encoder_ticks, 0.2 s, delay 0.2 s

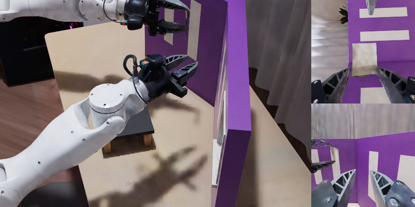R joints -82 -83 85 -108 8 25 16, 578 -96 292, 91 41 1, 41 -91 0, 30. L joints 52 -53 -49 -88 39 -10 -8, 627 56 317, 76 -65 0, 1 0 -100, 54. Camera 196 -908 1033, 24 67 -70, 94 -34 1
1121,1099,3011,820,2144,2329,2227,30,2635,1444,1490,1049,2491,1935,1960,54

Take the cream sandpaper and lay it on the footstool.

1092,1159,3024,777,2203,2341,2342,30,2597,1420,1521,1134,2483,1781,1989,48
